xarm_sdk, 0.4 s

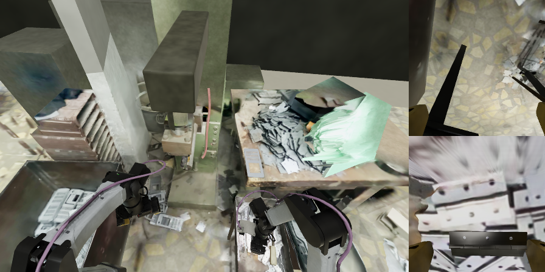R 232 -195 -116, -2 8 -100, 98 -20 -4, 78. L 210 278 99, -1 0 -100, 42 -91 0, 94. Camera -50 28 822, 70 5 -72, 8 -100 1
right.set_servo_cartesian([232.2, -195.0, -115.8, -177.9, -4.1, 78.6])
right.set_gripper_position(703)
left.set_servo_cartesian([210.0, 277.8, 98.7, 180.0, 0.5, 24.7])
left.set_gripper_position(843)

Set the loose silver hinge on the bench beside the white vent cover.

right.set_servo_cartesian([237.2, -193.9, -115.8, -178.8, -4.7, 77.7])
right.set_gripper_position(698)
left.set_servo_cartesian([209.9, 277.8, 98.7, 180.0, 0.6, 24.7])
left.set_gripper_position(850)
